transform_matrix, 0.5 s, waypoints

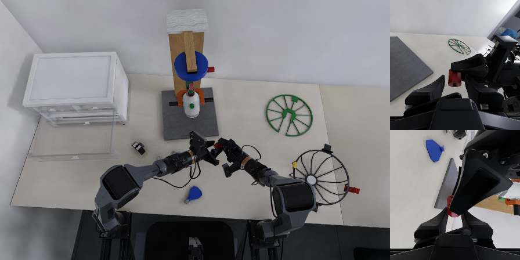R 333 -118 113, 66 65 -38, 25 28 93, 27. L 315 -92 118, 50 -75 -44, -65 -66 38, 44. Camera -6 -3 1088, 37 0 -93, 6 -100 2
right matrix: -0.708 0.250 0.661 0.333 0.706 0.282 0.649 -0.118 -0.024 0.926 -0.376 0.113; gripper: 0.027
left matrix: 0.570 -0.653 0.499 0.315 -0.095 -0.655 -0.749 -0.092 0.816 0.379 -0.436 0.118; gripper: 0.044

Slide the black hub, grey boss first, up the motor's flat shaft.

right gripper: 0.000
left matrix: 0.575 -0.651 0.496 0.291 -0.126 -0.669 -0.733 -0.054 0.808 0.359 -0.467 0.133; gripper: 0.048
